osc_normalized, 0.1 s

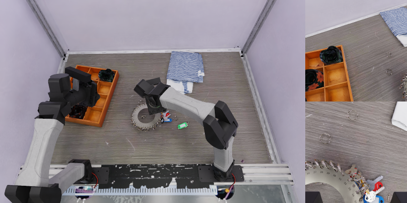R 276 -25 92, 41 2 -91, 21 -97 8, 27. L 290 247 238, 74 -35 -58, -43 -90 -1, 44. Camera -147 -22 946, 49 2 -87, -1 -100 -3

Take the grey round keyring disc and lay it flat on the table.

[0.005, 0.005, 0.053, 0.005, 0.000, 0.000, 1.00, -0.052, -0.067, -0.008, -0.009, -0.010, -0.110, -0.19]
